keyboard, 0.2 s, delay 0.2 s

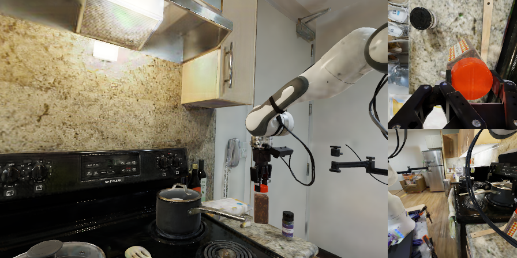R 290 232 823, 2 100 -1, -73 1 -69, 56. Camera 439, 0 -1 100, 100 -4 0

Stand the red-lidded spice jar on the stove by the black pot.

> a36 r31 s31 x40
